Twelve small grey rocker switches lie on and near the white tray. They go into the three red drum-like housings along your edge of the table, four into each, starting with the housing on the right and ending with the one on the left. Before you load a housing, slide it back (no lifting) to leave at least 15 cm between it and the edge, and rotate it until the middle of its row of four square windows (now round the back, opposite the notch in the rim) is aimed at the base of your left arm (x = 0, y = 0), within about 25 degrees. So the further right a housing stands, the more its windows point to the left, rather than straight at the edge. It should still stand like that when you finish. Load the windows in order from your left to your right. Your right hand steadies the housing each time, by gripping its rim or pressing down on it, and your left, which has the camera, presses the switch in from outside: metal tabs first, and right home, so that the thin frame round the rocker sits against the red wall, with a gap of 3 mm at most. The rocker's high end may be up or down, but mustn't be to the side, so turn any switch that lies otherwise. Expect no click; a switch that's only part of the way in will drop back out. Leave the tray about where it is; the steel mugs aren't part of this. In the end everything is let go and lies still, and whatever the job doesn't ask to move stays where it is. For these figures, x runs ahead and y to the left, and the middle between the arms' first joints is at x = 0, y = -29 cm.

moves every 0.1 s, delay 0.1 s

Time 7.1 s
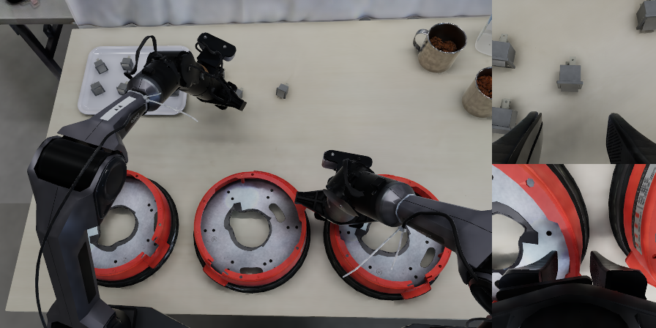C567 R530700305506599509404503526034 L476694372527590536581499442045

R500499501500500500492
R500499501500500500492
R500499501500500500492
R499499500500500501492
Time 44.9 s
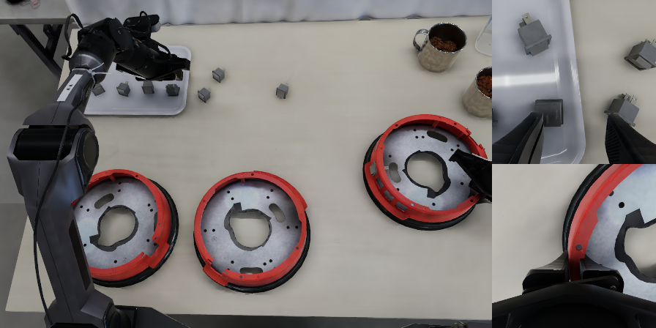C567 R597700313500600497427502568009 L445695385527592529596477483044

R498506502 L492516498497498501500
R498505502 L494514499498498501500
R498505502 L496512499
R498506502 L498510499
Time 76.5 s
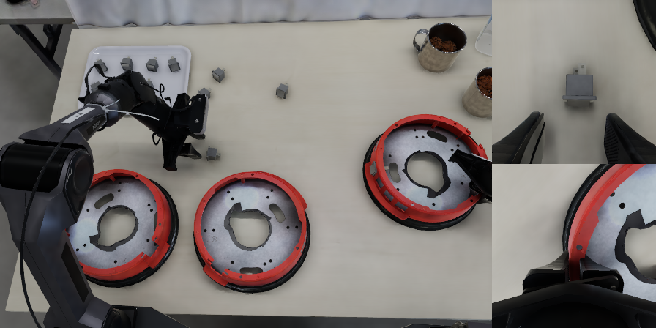C567 R597700313501600497426503567009 L462704345540592497489502401040

R498506502 L505516497
R498505502 L505513496
R499505502 L504513496
R499505502 L504514496
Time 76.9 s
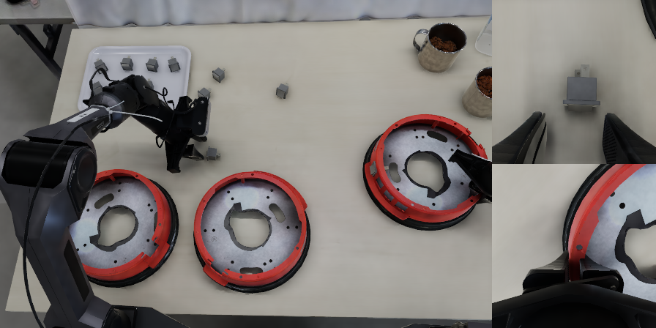C567 R597700313501600497426503567009 L463707345540592497490501401040

R498506502 L503513496
R498506502 L503511497
R499505502 L503508497
R499506502 L503507497
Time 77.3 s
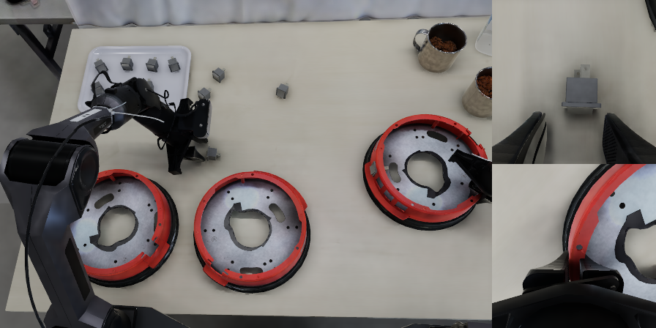C567 R597700313501600497426503567009 L463708345540592497490501400040

R498506502 L503506497
R498506502 L503506497
R499506502 L503505497
R499505502 L502503498
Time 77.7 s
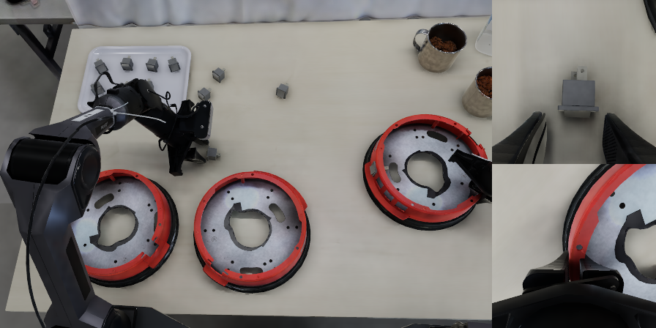C567 R597700313501600497426503567009 L463710344540592496489500401040

R498505502
R498506502
R499506502
R499505502
R498505502
R499506502
R499506502 L500500500
R498505502 L501500500
R498505502 L501500500500500500495
R499506502 L501500500500500499495
R499506502
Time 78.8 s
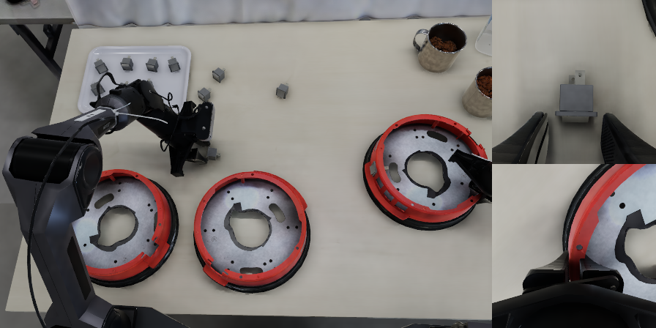C567 R597700313501600497426503567009 L464710344540592496489500401036

R499506502
R498505502
R498506502
R499506502 L499500501500500500494
R499505502 L499500501500500500494
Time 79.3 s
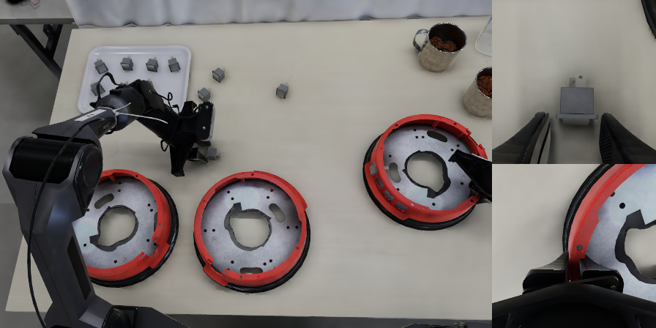C567 R597700313501600497426503567009 L464710344540591496489500401033

R498505502 L499500501500500500488
R498506502 L499500501500500500488
R499506502 L499500500500500500488
R499505502 L500500500500500500488
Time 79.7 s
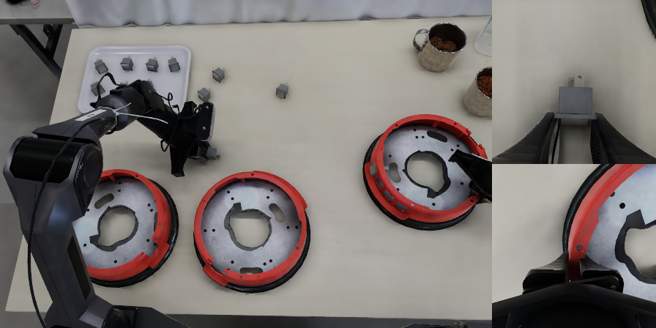C567 R597700313501600497426503567009 L464710344540591495489500401024

R498505502 L500500500500500500494
R498506502 L500500500500500500494
R499506502 L500495500500500500494
R499505502 L500490500500500500504
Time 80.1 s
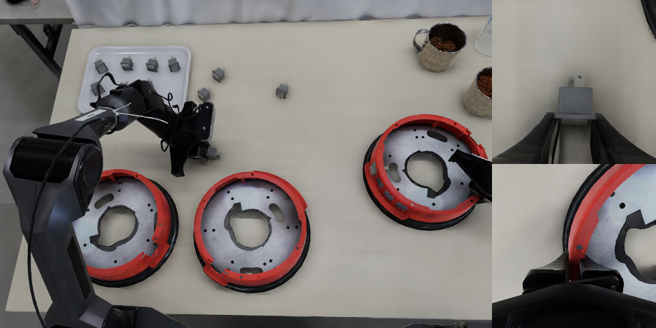C567 R597700313501600497426503567009 L464710344540591495488500401024

R498505502 L505481500500499501500
R498506502 L510472501
R499506502 L523471502500497502500
R499505502 L535475500500497503500
